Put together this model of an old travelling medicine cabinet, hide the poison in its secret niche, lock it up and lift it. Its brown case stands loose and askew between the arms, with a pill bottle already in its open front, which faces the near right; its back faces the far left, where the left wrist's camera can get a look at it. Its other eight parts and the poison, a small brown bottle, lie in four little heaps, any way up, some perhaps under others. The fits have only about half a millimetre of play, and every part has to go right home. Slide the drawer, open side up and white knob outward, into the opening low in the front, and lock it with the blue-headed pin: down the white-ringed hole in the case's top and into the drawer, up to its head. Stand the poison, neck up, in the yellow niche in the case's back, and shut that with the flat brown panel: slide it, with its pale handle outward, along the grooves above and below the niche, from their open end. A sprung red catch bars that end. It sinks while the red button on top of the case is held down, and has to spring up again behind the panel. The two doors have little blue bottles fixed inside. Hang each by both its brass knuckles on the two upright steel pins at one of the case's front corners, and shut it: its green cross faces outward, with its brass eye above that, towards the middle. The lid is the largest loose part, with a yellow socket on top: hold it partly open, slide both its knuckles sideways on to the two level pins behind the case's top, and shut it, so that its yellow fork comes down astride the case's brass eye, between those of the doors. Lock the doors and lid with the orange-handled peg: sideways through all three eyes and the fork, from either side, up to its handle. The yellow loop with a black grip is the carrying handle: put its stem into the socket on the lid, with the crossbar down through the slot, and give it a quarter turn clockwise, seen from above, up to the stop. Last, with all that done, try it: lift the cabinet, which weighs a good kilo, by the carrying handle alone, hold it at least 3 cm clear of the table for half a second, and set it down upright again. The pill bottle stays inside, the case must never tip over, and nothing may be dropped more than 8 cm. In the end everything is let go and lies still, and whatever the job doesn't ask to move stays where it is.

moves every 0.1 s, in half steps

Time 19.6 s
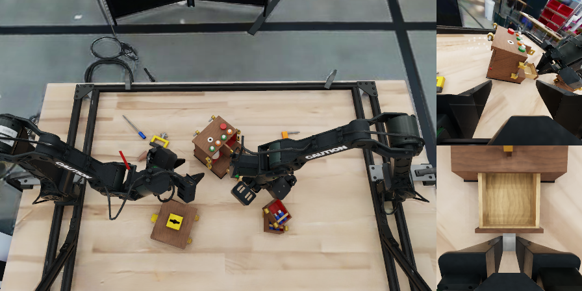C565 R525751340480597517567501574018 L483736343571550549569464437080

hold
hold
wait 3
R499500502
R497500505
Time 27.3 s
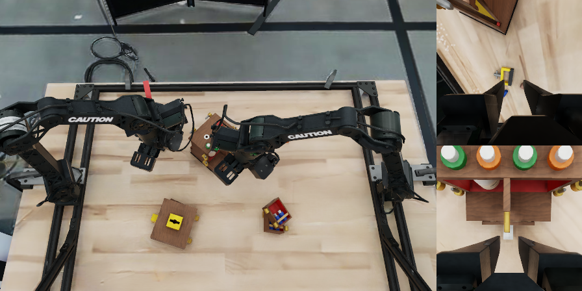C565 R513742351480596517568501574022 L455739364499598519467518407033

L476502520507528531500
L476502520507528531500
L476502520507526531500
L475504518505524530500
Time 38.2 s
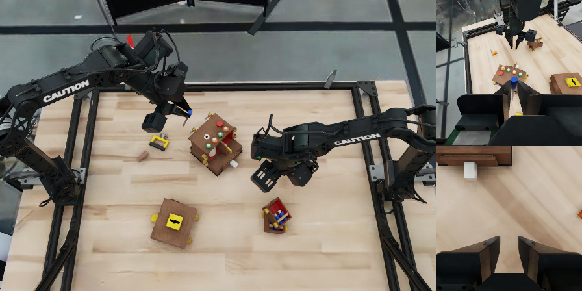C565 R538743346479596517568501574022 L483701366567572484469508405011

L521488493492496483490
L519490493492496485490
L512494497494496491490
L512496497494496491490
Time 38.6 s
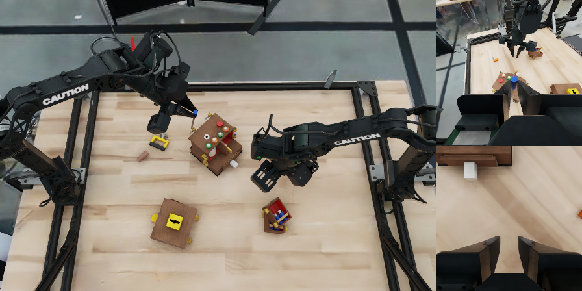C565 R538743346479596517568501574022 L486699365573566483473505404011

L514496497493496489490
L516494496493498489490
L513494495495498489490
L511496495496498491490
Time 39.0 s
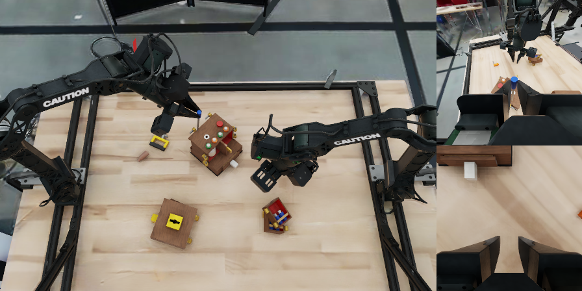C565 R538743346479596517568501574022 L489699364578560482475504403011

L509496496496498491490
L510494498496498493490
L506498499497498495490
L504502499
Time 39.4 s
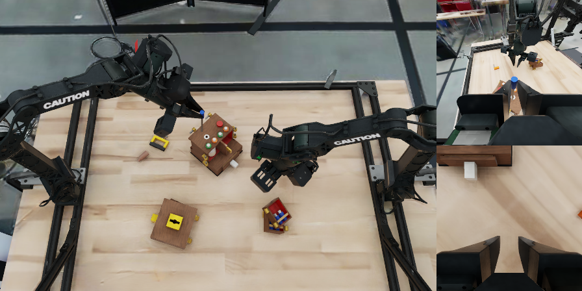C565 R538743346479596517568501574022 L491698364581556482476503403011

L504506499497498497490
L506506499
L506508499497498495490
L505506497
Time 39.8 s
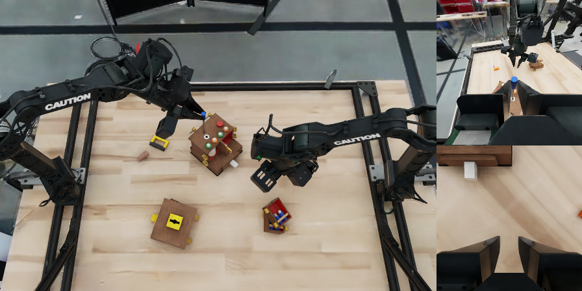C565 R538743346479596517568501574022 L492700364583553482478502403011

L506508499497500497490
L504506499497498497490
L504508499497498495490
L504506499
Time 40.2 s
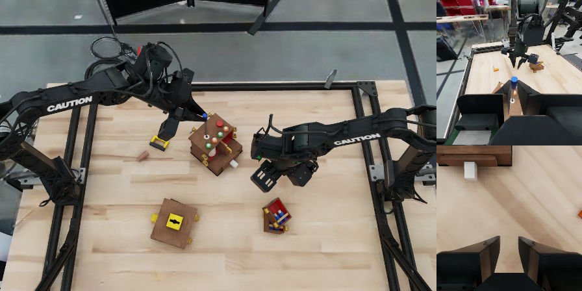C565 R538743346479596517568501574022 L493701363584551482479500402011

hold
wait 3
L498504500
L497506503
L497508503
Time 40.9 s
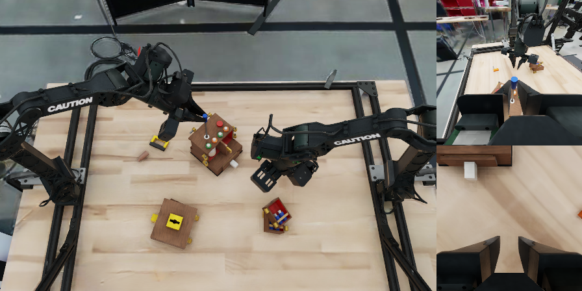C565 R538743346479596517568501574022 L492702364584550482479500402011

L498504500
L500504500
L500506500
L500508500
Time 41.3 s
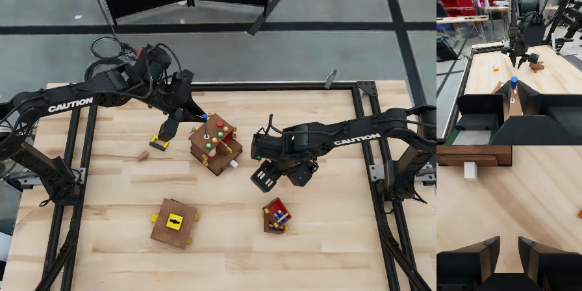C565 R538743346479596517568501574022 L492703364585550482479500402011

L500506500
L500508500
L500510500
L500510500
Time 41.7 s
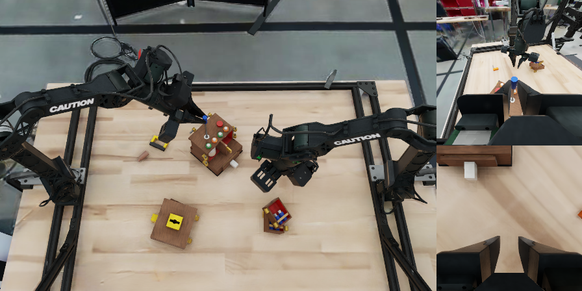C565 R538743346479596517568501574022 L492704363585550482479500402011

L500510500
L500508500
L500508500
L500508500
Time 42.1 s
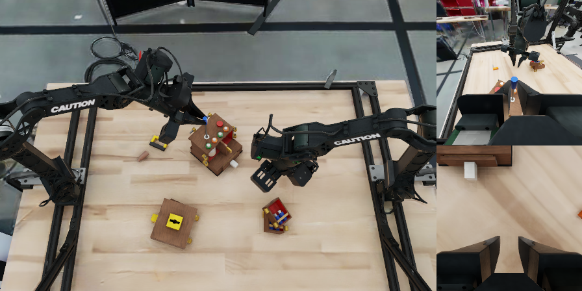C565 R538743346479596517568501574022 L492706363585550482479500402010

L499508502
L500508500
L500506500
L500508500
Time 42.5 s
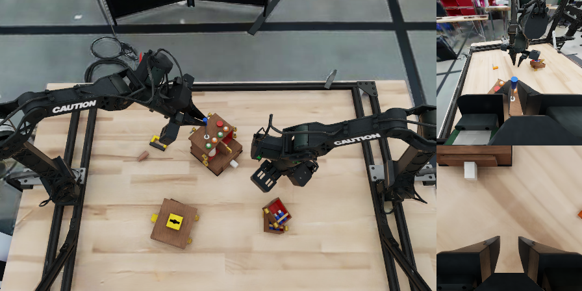C565 R538743346479596517568501574022 L492707363585550482479500402011

L500508500
L500510500
L500510500
L500508500
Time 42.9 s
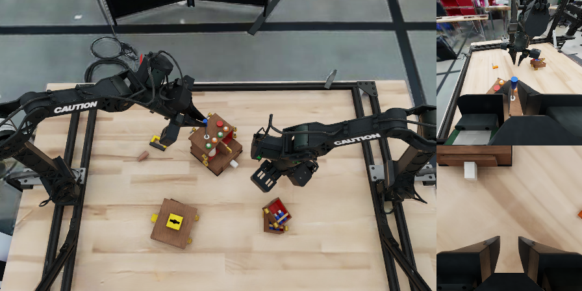C565 R538743346479596517568501574022 L492709363585550482479500402011

L500508502
L500508500
L500508500
L500510500
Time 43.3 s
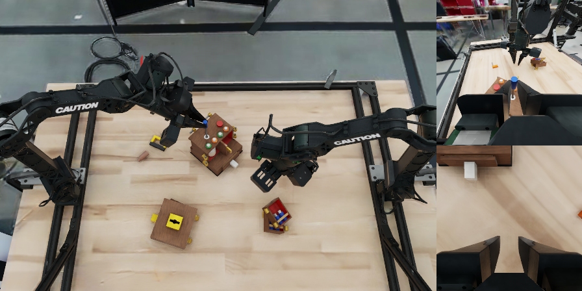C565 R538743346479596517568501574022 L492710363585550482479500402011

L500508500
L500506502
L500508500
L500510500
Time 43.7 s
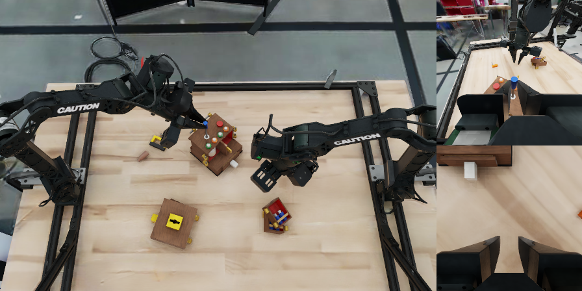C565 R538743346479596517568501574022 L492712363585550482479500402011

L500510500
L500506500
L500506500
L500508500
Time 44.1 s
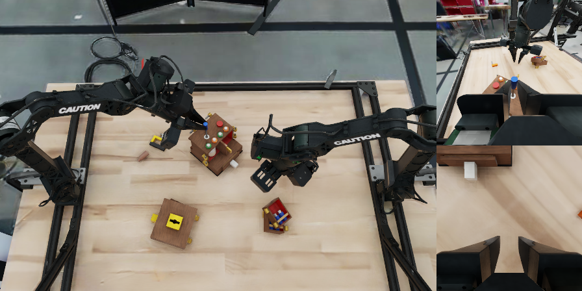C565 R538743346479596517568501574022 L492713363585550482479500402011

L500512500
L500510500
L500506500
L500506500
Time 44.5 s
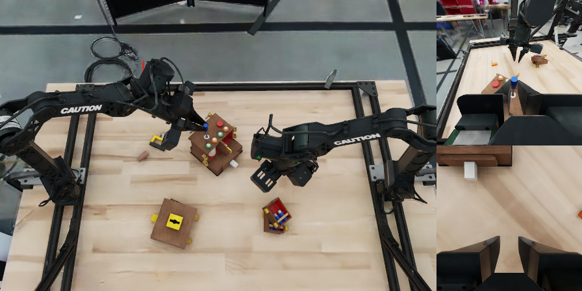C565 R538743346479596517568501574022 L492715363585550482479500402011

L500508502
L500508502
L500510500
L500506500
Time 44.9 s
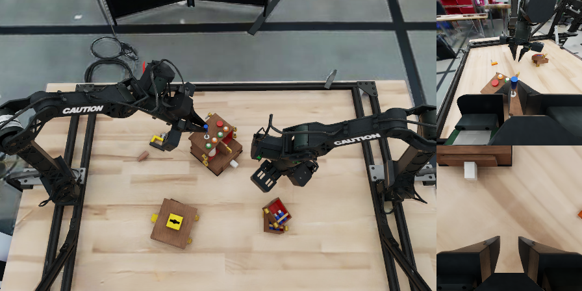C565 R538743346479596517568501574022 L493717363584550482479500402010

L500508498
L500508502
L500510500
L500510500
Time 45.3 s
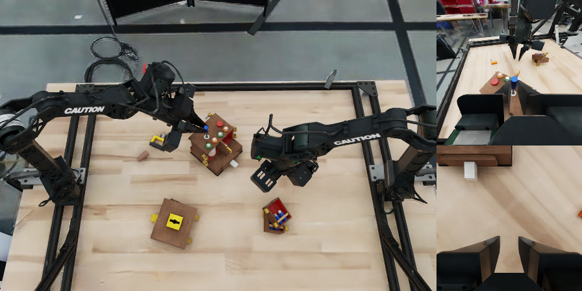C565 R538743346479596517568501574022 L493718363584550481479500402010

L500506500
L500506500
L500508500
L500510500
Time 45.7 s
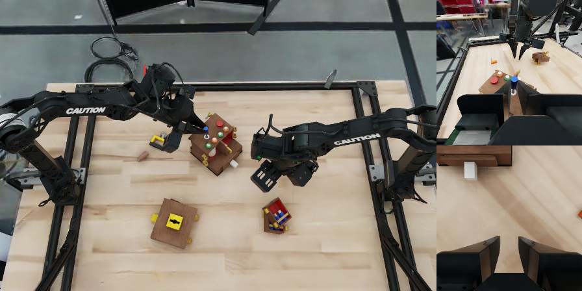C565 R538743346479596517568501574022 L493720363585550482479500402010

L499510502
L499506502
L500508500
L500508500
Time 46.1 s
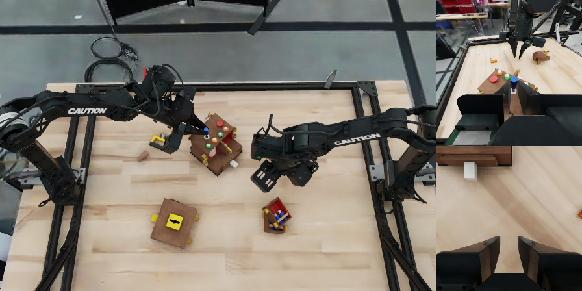C565 R538743346479596517568501574022 L493721364585550482479500402010

L500510500
L500510500
L500508500
L500506500
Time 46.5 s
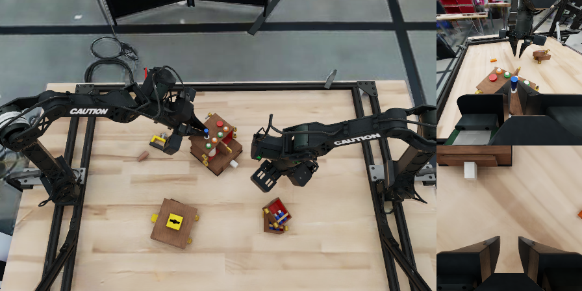C565 R538743346479596517568501574022 L493723363585550481479500402011

L500508500
L500510500
L499510502
L500506502
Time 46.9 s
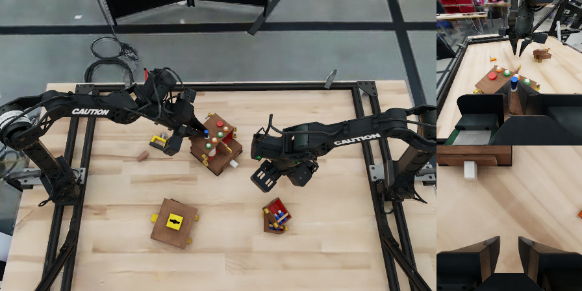C565 R538743346479596517568501574022 L493724364585550481479500402011

L500506500
L500504500
L498506500
L500506500
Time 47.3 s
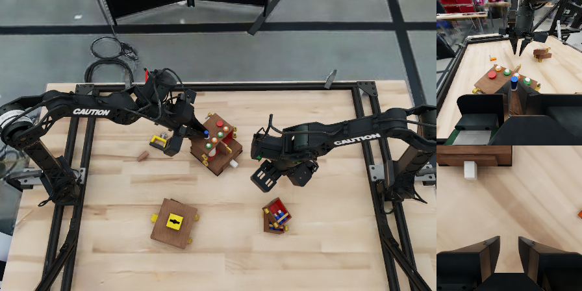C565 R538743346479596517568501574022 L493725363585550481478500402011

L500506500
L500506502
hold
hold
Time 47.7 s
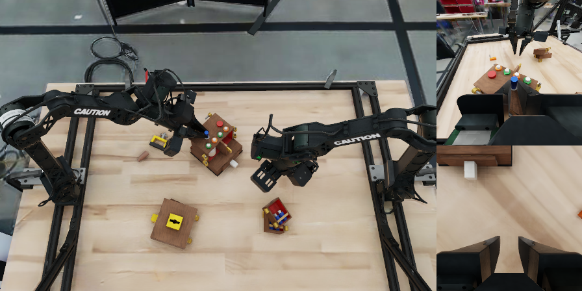C565 R538743346479596517568501574022 L493726364585550481478500402010

hold
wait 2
L500502500500500502514
L500502500500500502507
hold
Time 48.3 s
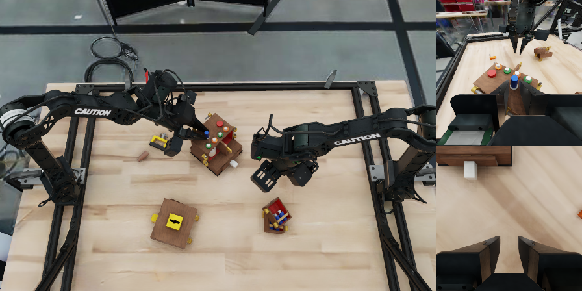C565 R538743346479596517568501574022 L493726364584551482479500402018

hold
hold
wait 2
L488494503
L479488505
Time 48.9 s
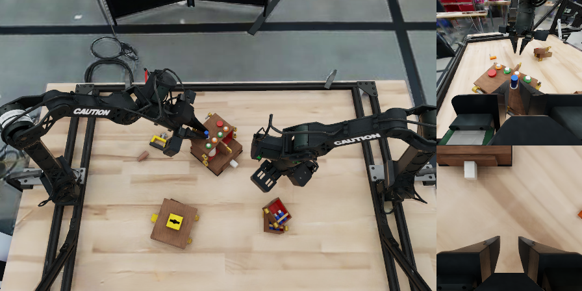C565 R538743346479596517568501574022 L491725364584551482479500402017

L473486506
L474486504
L474492502507508503500
L471500499514516505500
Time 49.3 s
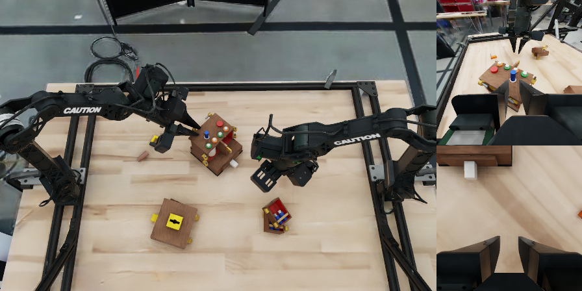C565 R538743346479596517568501574022 L486723365583552480476502403017

L471500499515518505500
L472502496520520506500
L472506496522524507500
L481506496516518507500
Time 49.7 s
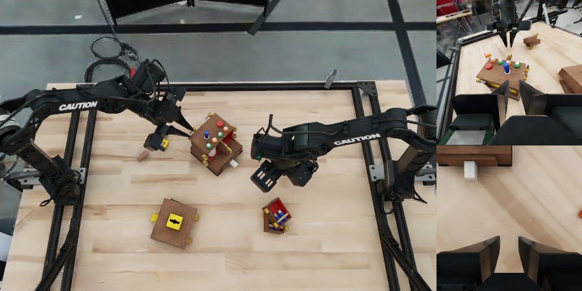C565 R538743346479596517568501574022 L481724364578558475461514409017

L481506496516518507521
L476510495520522508521
L472512494525528509514
L472512496527530508500
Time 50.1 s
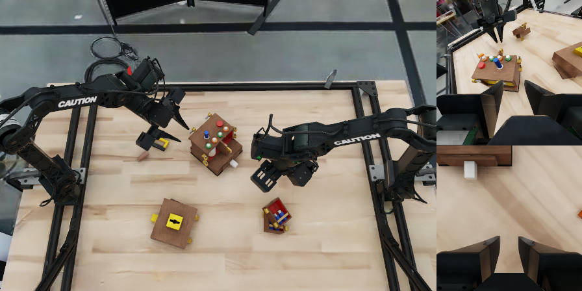C565 R538743346479596517568501574022 L476725363570565471445523419038

L474512494525528509500
L474512494525528509500
L472512494525528509500
L472510496527530508500
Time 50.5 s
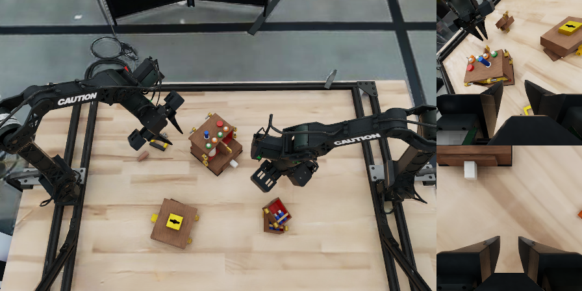C565 R538743346479596517568501574022 L471727362561573469429532437038

L474510496527530510500
L474510496525528511500
L474512496525528509500
L474510496524528507500
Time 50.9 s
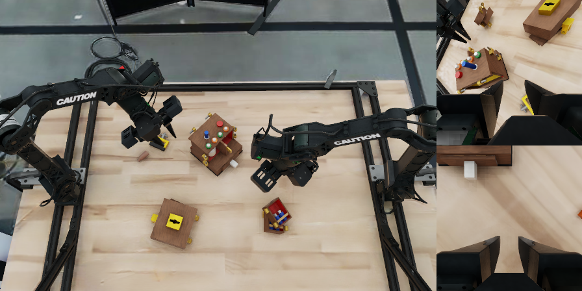C565 R538743346479596517568501574022 L465729361550582471417536459038

L472510496527528508500
L472510494525530509500
L472512494525530509500
L472510494525528509500
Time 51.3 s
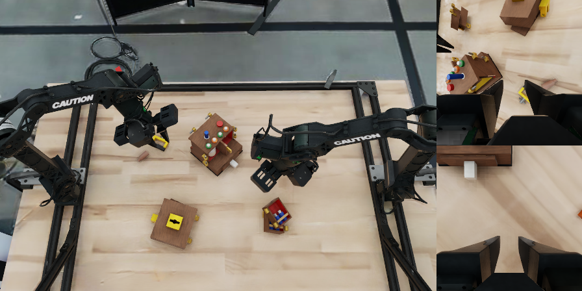C565 R538743346479596517568501574022 L460731360540588476409537484038

L472510496525528509500
L472510496525528509500
L474512496527528508500
L474510496527528508500
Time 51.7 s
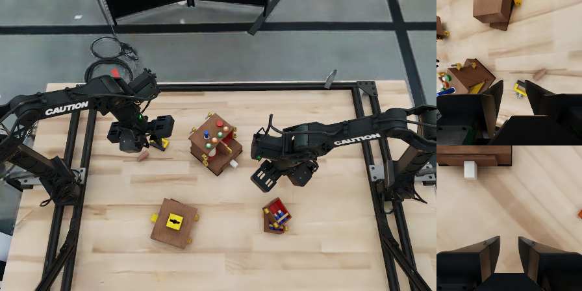C565 R538743346479596517568501574022 L455733359531594484406533508038

L472510496525528509500
L472510496525528509500
L474510496525530509500
L474510496525528509500
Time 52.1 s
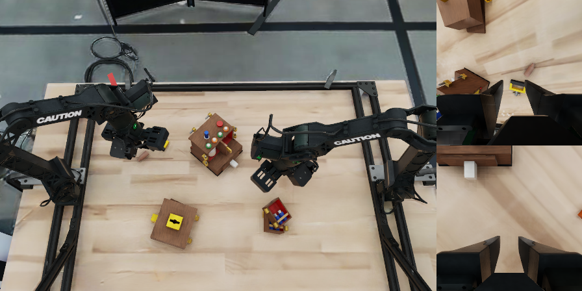C565 R538743346479596517568501574022 L449735358524597494409524532038

L474510496525528509500
L474510496525528509500
L485506497515518505500
L485506499515516505500
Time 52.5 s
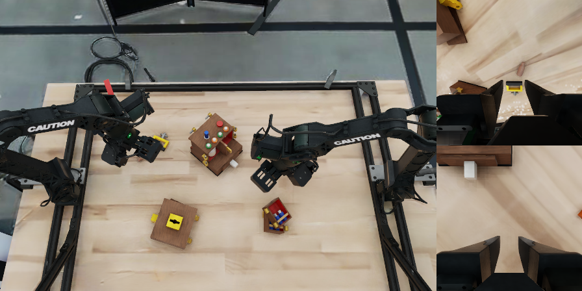C565 R538743346479596517568501574022 L445737357520598504415515550038

L483508498518518506500
L483508498515516505500
L485508499514516505500
L487508499514516505500
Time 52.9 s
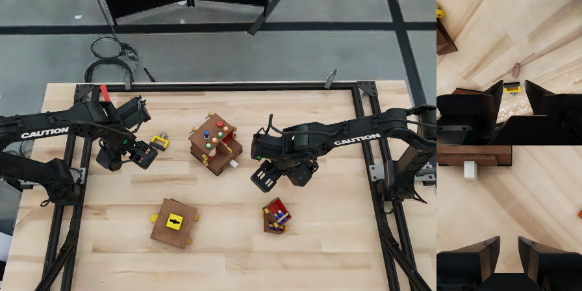C565 R538743346479596517568501574022 L442738356518598512421507561038

L487510499514516505500
L490508500511512504500
L494510499506506501500
L498510500
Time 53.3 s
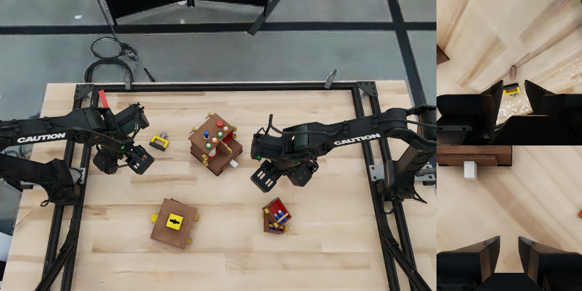C565 R538743346479596517568501574022 L440740356517597517426501567038

L500510502
L501510504500502502500
L500510502
L500510502
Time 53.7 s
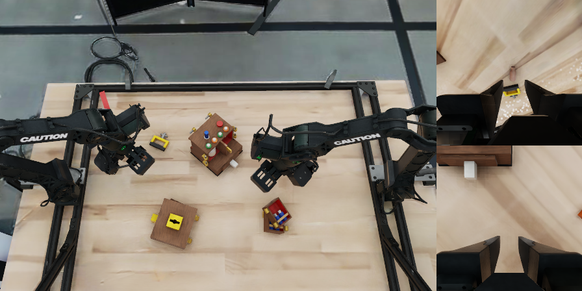C565 R538743346479596517568501574022 L441742357517597517427501568038

L502508501
L500510500502500500500
L500510500
L499510502
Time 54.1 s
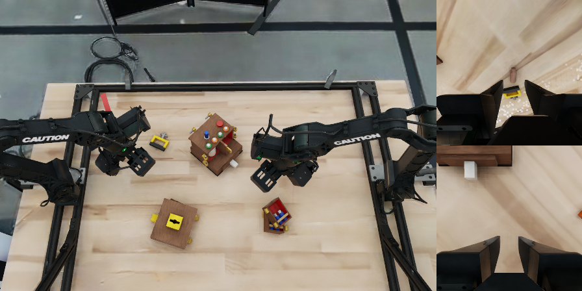C565 R538743346479596517568501574022 L441744357517597518427500568038

L500508502502502501500
L500508502
L500508502
L500508502
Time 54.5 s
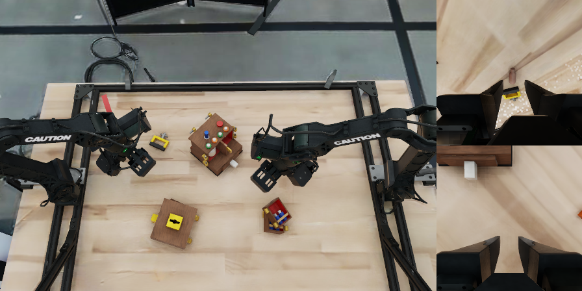C565 R538743346479596517568501574022 L441745357517597519427499568038

L500504500
hold
hold
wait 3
L503512503
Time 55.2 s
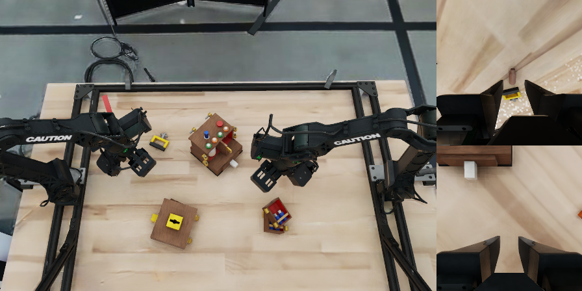C565 R538743346479596517568501574022 L441746358516597519427499569038

L507522504
L507524504
L508524506
L506526507
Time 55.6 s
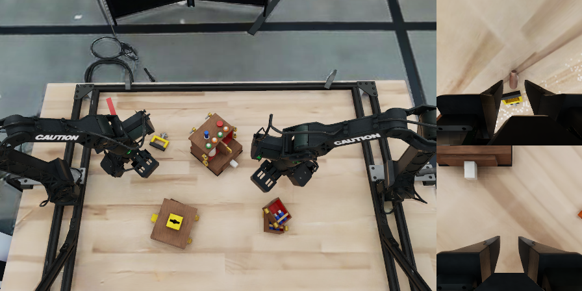C565 R538743346479596517568501574022 L442751359516597519427499569038

L503516503
L502512501
L501512504
L500510502
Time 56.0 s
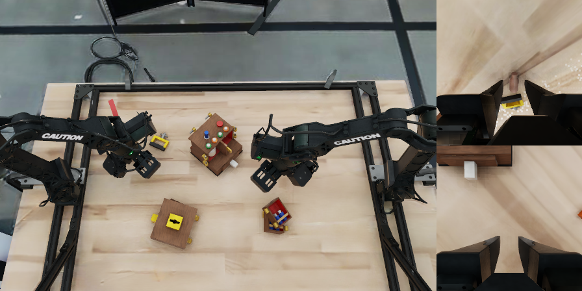C565 R538743346479596517568501574022 L443753359517597519427499568038

L500506502
L500504500500500498462
L500502500500500498462
L500502498500498500474
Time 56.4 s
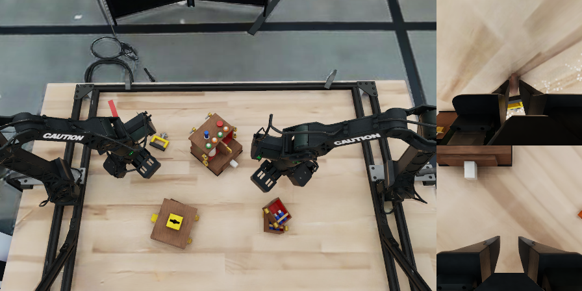C565 R538743346479596517568501574022 L443754359517597519427500569016

L500500500500500500485
L500500500500500500485
L498500500500500500485
L500494500
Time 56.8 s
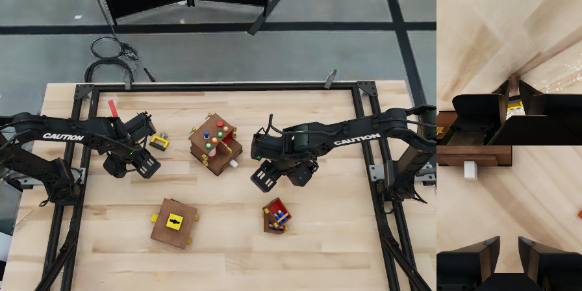C565 R538743346479596517568501574022 L443754359517597519427500569016

L500488500
L500474500
L500462500
L500450500
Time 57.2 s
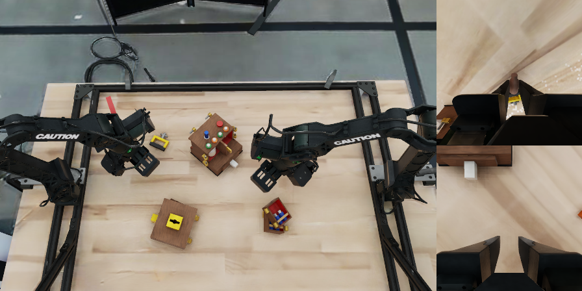C565 R538743346479596517568501574022 L443748359517597519427500569016

L500444500
L500466500
L500490500
hold
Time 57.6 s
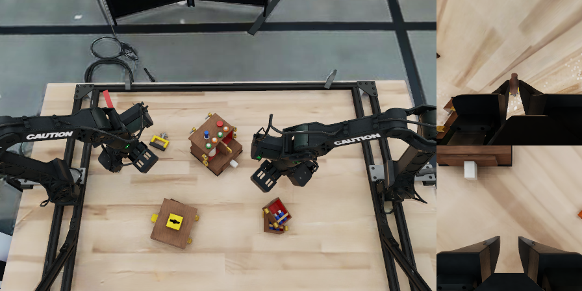C565 R538743346479596517568501574022 L443743359517597519427500568016

hold
hold
L502500500498498500490
L507500496490494500490
L517500492479490499490
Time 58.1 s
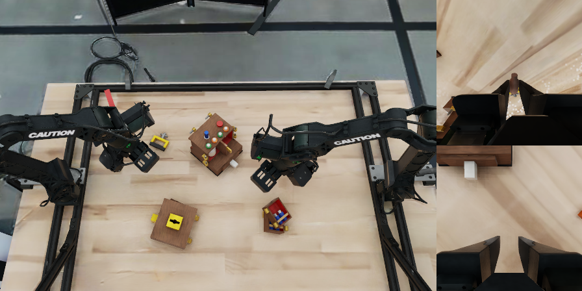C565 R538743346479596517568501574022 L444743359517597515426502567016

L524502490469484497490
L532502488462478495490
L542500488454472494490
L549498489446468496490
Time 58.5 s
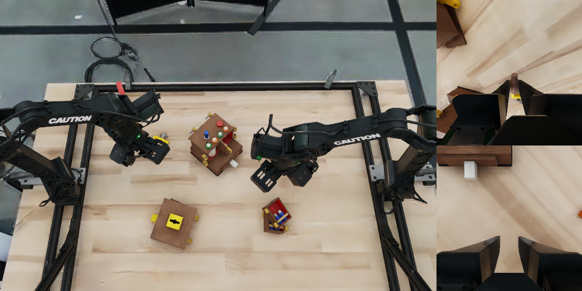C565 R538743346479596517568501574022 L451743357519598491416521550016

L553496492439462496490
L559494496437458494490
L561492504434456497490
L563488516432454498490
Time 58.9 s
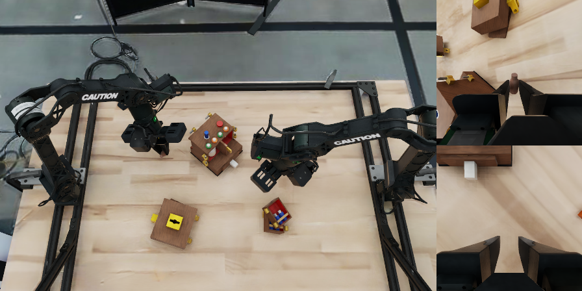C565 R538743346479596517568501574022 L463742357529586457407536510016

L564486526430452498490
L559486533430450498490
L555488543430452500490
L551490550434456499490
